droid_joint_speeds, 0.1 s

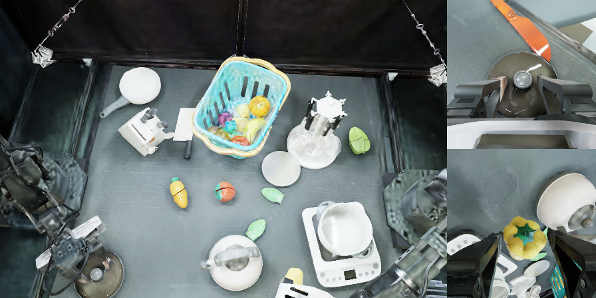R joints 43 13 12 -23 64 -20, -214 -123 109, 24 27 -93, 25 91 32, 50. L joints -48 -14 81 -2 -24 1, -184 302 29, -53 -47 -71, -68 74 2, 41. Camera -301 15 917, 44 2 -90, 5 -100 1

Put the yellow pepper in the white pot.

[-0.33, -0.72, 0.45, 0.37, 0.47, 0.11, 0.33, 0.00, 0.00, 0.00, 0.00, 0.00, 0.00, 0.35]
